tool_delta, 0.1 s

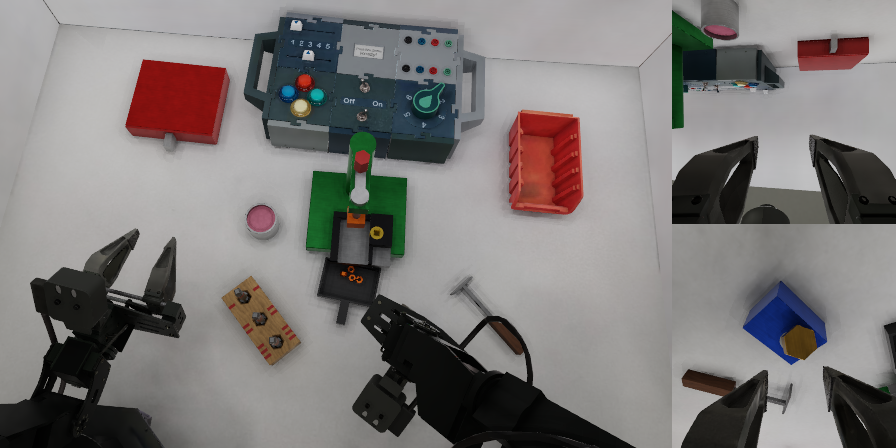R 134 693 44, 21 97 13, -80 10 60, 37. L -225 590 154, 23 31 92, -97 0 24, 45. Camera 774, 1 96 29, 100 -1 0

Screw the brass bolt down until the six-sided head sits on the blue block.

R510504501508480496501 L500500500500500500501
